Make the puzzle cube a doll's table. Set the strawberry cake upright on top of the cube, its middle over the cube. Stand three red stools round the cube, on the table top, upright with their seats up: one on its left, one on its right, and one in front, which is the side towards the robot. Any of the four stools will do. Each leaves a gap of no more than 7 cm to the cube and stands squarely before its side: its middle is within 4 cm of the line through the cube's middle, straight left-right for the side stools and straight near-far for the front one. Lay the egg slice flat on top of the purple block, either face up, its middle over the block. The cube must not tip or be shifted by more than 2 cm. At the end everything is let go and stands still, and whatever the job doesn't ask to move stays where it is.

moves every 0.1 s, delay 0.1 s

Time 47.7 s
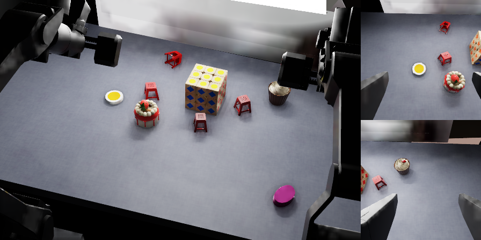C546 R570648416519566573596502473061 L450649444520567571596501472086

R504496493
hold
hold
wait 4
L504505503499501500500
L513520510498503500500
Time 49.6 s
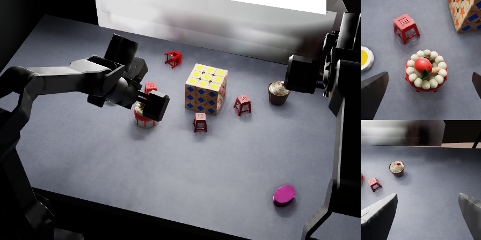C546 R572646413521564574596501471061 L475693449530578555588500452086

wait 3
L501504503
L501512504
L501514504
L502513504
L501510504
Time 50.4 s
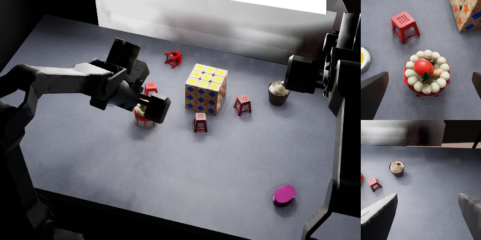C546 R572646413521564574596501471061 L476697450530578555588500452086

L501509503
L501508503
L501507502
L501507502
L501507502
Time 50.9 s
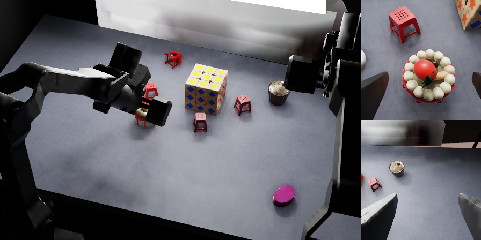C546 R572646413521564574596501471061 L476701452530578555588500452086

L501507502
L501506501
L501505501
L501504501
L500505502
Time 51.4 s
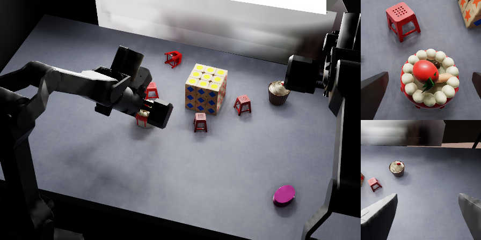C546 R572646413521564574596501471061 L477703453530578555588500452086

L500505501
L501505501
L501505502
L500505502
L501504501
